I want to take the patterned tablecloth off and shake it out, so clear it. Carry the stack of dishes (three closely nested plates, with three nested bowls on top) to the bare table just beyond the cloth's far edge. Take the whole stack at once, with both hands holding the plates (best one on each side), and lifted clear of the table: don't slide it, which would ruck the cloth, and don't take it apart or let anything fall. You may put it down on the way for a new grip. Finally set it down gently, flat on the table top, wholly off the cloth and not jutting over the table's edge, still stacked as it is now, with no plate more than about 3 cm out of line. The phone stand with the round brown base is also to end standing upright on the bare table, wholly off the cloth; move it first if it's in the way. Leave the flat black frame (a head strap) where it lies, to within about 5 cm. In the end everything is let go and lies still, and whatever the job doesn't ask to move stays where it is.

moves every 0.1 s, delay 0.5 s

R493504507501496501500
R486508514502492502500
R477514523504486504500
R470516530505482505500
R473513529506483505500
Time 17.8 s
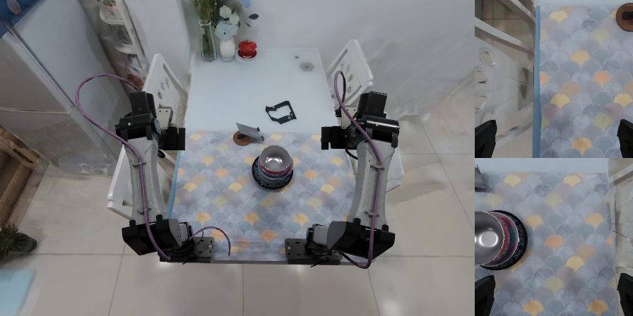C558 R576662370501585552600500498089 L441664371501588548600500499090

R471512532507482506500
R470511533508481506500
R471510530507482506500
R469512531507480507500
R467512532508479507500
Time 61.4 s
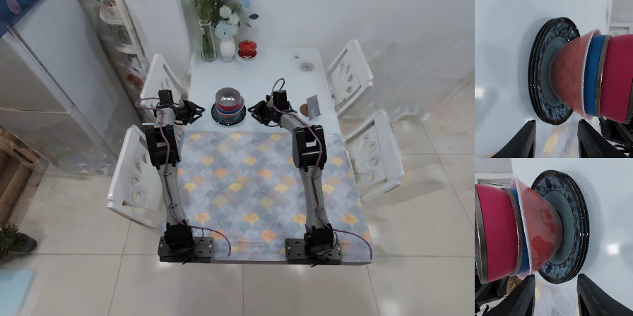C558 R512720456432550553550585484030 L455721456572549549548414516031

R509489500500504497500 L495506500499498503500
R509488500500504498500 L495505501499498503500
R509488500501504498500 L495505501499498503500
R509488500501504498500 L495504501499498503500
R509488501501504498500 L495504501499498503500
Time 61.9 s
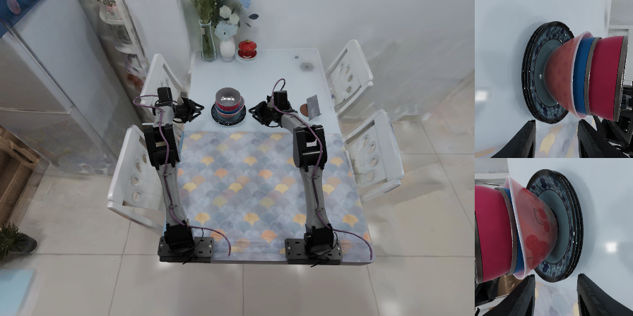C558 R512721455432551552550585483030 L455718456570550551550415515031

R509486502501504498500 L495504501500498503500
R509486502502504498500 L495504502500498503500
R509486502502504498500 L495504502500498503500
R509486502502504498500 L495503502500498503500
R509485503502504498500 L495503502500498503500
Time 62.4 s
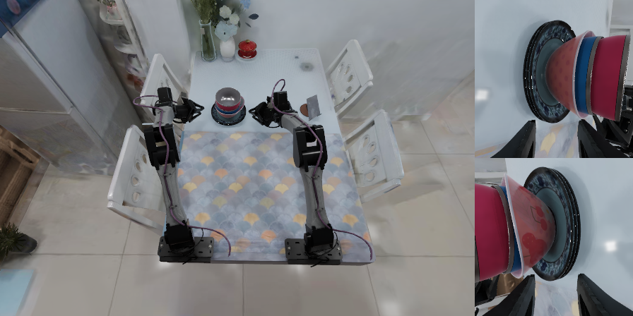C558 R513722455432552552551584482030 L455718456570551551550415516031

R509485503502504498500 L495503502500498503500
R508486503502503498500 L495503502500498503500
R508490503501503498500 L495503502500498503500
R507493502500503498500 L495503502500498503500
R507493502500503498500 L496502501
R507493502500503498500 L498501501
R507493502500503498500
R507493502500503498500
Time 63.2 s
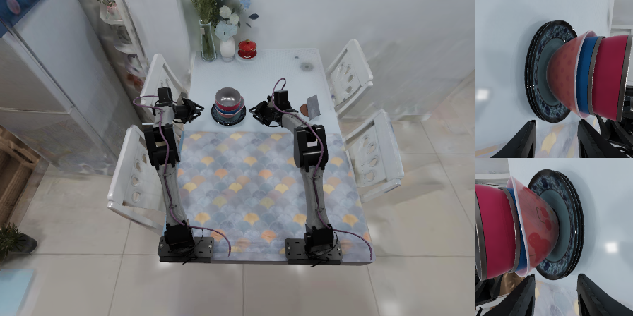C558 R513720455432551553551585483030 L454719456569551551551416516031

R506493502501503498500
R504493502
R502496501
hold
R500503499
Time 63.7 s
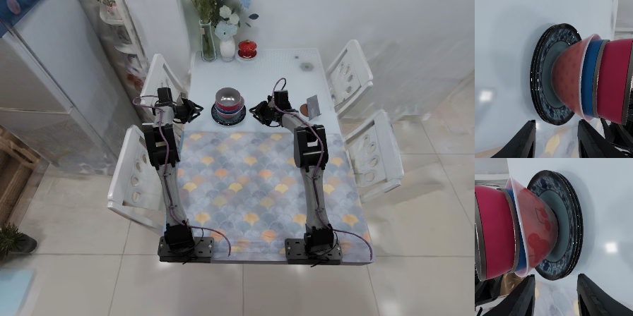C558 R514720455433552553551584482030 L454719456567553552552417517031

R500504499
R500503499 L500498501
R500503499
R500503499
R500503499
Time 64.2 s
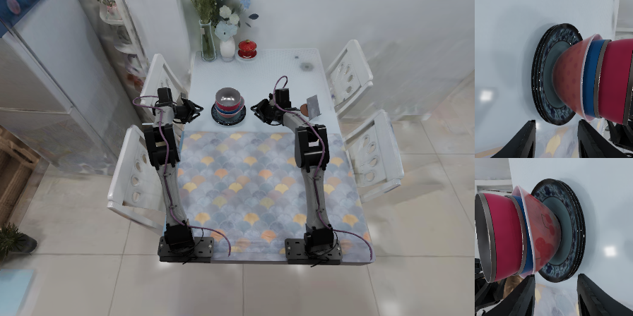C558 R515717456435552555552584482030 L454720456567553552552417517031

R500503499
R500503499
R500503499
R500503499
R500502499
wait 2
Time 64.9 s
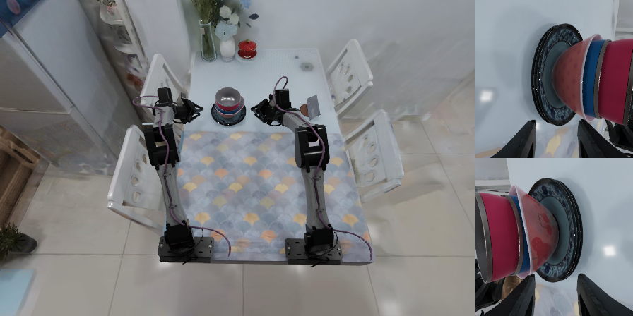C558 R515718455435552555552584482030 L454720456567553552553417517031

done
